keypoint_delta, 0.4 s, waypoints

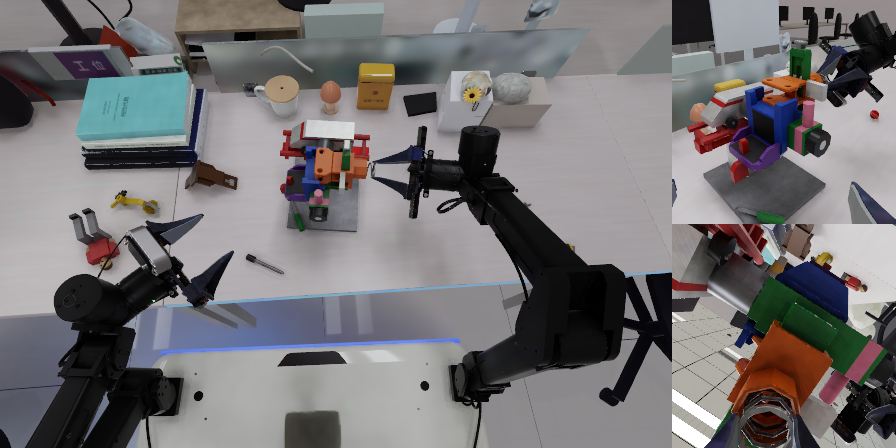R 88 582 360, -96 19 19, -8 49 -87, 28. L -199 543 204, 74 0 67, 67 1 -74, 86. Camera 793, 1 92 39, 100 -1 0

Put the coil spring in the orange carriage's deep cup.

R492500500498515478503487527 L500500500503500497497500504
